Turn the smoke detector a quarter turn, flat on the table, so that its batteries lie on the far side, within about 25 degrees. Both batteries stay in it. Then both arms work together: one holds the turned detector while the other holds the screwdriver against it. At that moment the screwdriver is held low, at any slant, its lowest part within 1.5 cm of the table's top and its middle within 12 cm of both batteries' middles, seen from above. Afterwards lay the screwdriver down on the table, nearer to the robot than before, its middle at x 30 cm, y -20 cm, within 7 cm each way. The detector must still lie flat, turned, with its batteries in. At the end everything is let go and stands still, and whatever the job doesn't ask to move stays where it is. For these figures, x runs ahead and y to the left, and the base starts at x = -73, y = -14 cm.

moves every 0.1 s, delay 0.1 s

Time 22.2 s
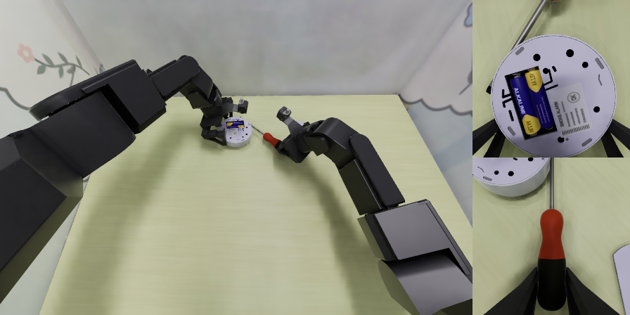C560 R536632334461585536569500573029e590598248 L495635350537593493482500402094e441556302

R494501495 L502500500
R494501495 L502500500
R494501496 L503499500
R494501496 L503500500
R494501496
R504495500 L502500500
R514489505 L503500500
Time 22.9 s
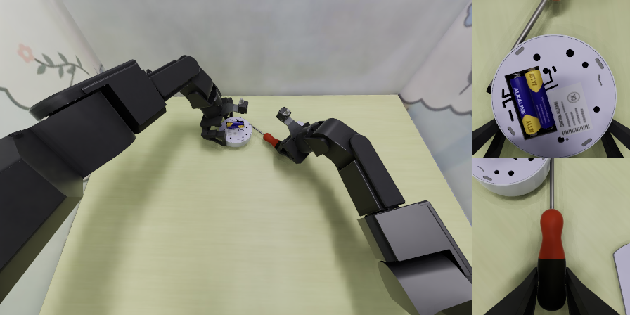C560 R537632334461585536569500573029e591598247 L495635350537593493482499402094e441556302

R527485503 L502500500
R537484502501501499490 L502500500
R543482501502503498490
R544488494502505498490
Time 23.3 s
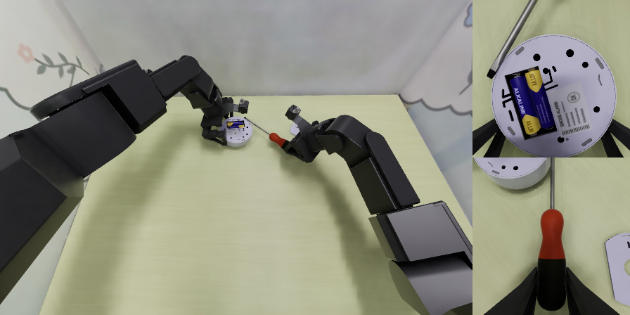C560 R543627332458584534566502575029e596597244 L496635350537593493482500402094e441556302

R545495484500506497490
R543499478499506498490
R532496489500505498490
R534494490501505497490
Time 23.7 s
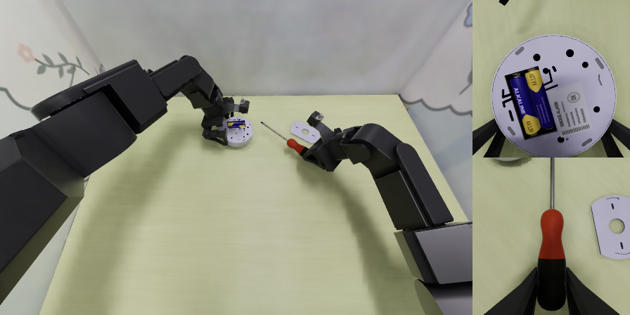C560 R555628324462586534570503572029e603595236 L496635350537593493482500402094e441556302

R535493487501505499490
R543496480500506498490
R535498488500505497490
R532496490501505498490e521487483
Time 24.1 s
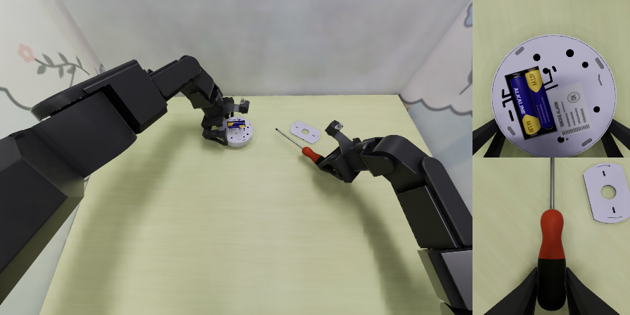C560 R564628317464586535572503569029e608593228 L496635350537593493482500402094e441556302

R532496489501505498490e520486482
R538501484499505496490
R529500492500505498490
R521500498501503499490
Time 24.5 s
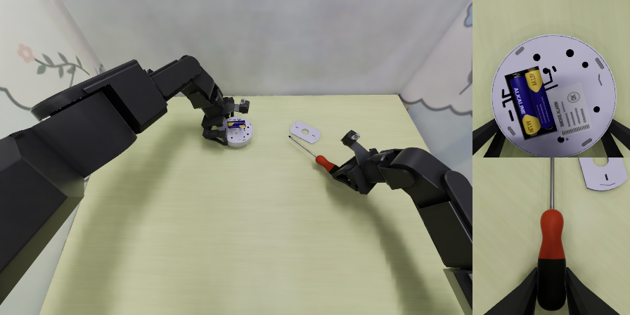C560 R572629311466587536575503566029e613590221 L496635350537593493482500402094e441556302

R520502500502502498490
R523505498501503497490
R523507498499503497490
R520504500499502498490
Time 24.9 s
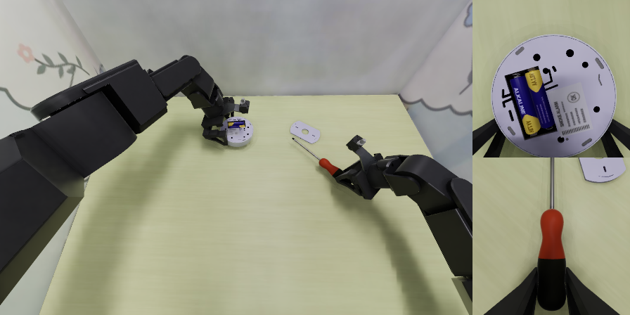C560 R574631308465586537575502566029e614589217 L497634350537593493482500402094e441556302

R521504503500503498490
R521505503500503497490
R520508501499503497490
R520507501500503497490
